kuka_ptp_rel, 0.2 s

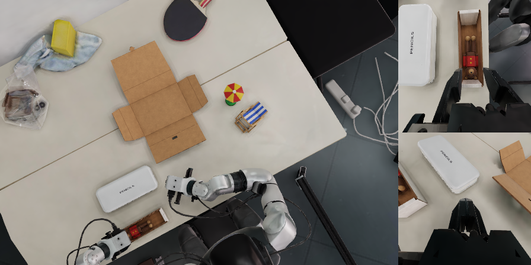R joints -54 -22 48 -13 70 52 -37, 285 76 52, 53 57 -63, 73 -68 0, 0. L joints -59 96 -86 28 -48 -39 -70, 197 286 65, -1 -54 -84, -100 1 1, 38. Camera 223 -8 1354, 12 -7 -99, -50 -87 0

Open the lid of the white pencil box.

L: PTP_REL {A1 -5.88, A2 6.69, A3 1.87, A4 -10.47, A5 -3.35, A6 22.81, A7 0.39}
L: GRIP(48.3)
